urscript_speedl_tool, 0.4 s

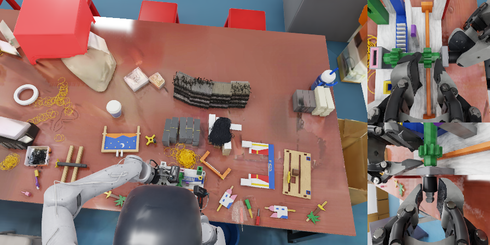R -12 1343 267, -54 49 69, 61 79 -7, 22. L -23 1330 322, 74 66 -12, -14 -2 -99, 17. Camera 1396, 1 90 44, 100 -1 0

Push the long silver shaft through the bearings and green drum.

speedl(in_tool([-0.001, 0.002, 0.002, 0.00, -0.01, 0.00]), a=5) # right
rq_move(255) # right
speedl(in_tool([0.001, 0.001, -0.006, 0.00, 0.00, 0.00]), a=5) # left
rq_move(219) # left
